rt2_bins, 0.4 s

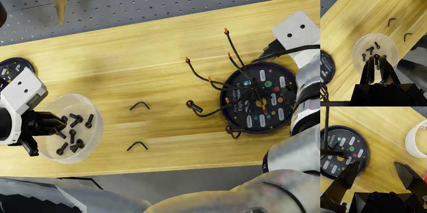R 333 -162 16, 43 24 -87, 59 -80 7, 82. L 233 238 55, 37 -32 -87, -64 -77 1, 10. Camera -15 -215 697, 37 37 -85, 15 -93 -33

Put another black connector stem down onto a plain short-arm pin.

0 128 128 129 128 128 128 0 128 128 128 128 128 128 244
